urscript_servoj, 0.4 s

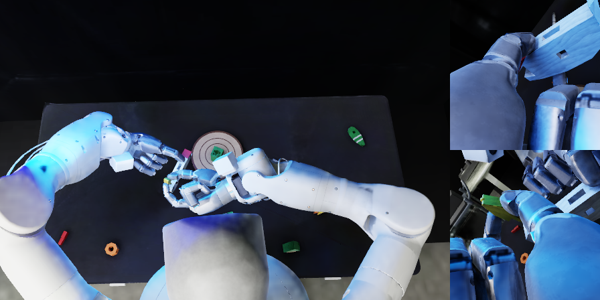R joints 83 -36 -3 105 122 -40 -21, 350 135 296, 42 91 6, 90 -42 7, 10, tips -42 -85 197, -41 -103 197, -26 -75 100, -5 -78 94, 13 -85 83. L joints 128 -34 -68 84 39 39 -26, 421 110 239, -43 -90 -8, 11 3 -99, 35, tips -44 75 197, -45 119 198, -25 77 99, -4 79 94, 15 84 84. Camera 67 -8 1231, 36 0 -93, -1 -100 -1
servoj([1.4567, -0.6265, -0.0485, 1.8396, 2.1318, -0.6904, -0.3650]) # right
rq_move(228) # right
set_thumb([-0.042, -0.085, 0.197]) # right
set_index([-0.041, -0.103, 0.197]) # right
set_middle([-0.026, -0.075, 0.100]) # right
set_ring([-0.005, -0.078, 0.094]) # right
set_little([0.013, -0.085, 0.083]) # right
servoj([2.2296, -0.5930, -1.1855, 1.4744, 0.6809, 0.6891, -0.4508]) # left
rq_move(163) # left
set_thumb([-0.044, 0.075, 0.197]) # left
set_index([-0.045, 0.119, 0.198]) # left
set_middle([-0.025, 0.077, 0.099]) # left
set_ring([-0.004, 0.079, 0.094]) # left
set_little([0.015, 0.084, 0.084]) # left

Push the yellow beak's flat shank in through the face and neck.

servoj([1.4386, -0.6200, -0.0597, 1.8197, 2.0975, -0.6823, -0.3909]) # right
rq_move(255) # right
rq_move(255) # left
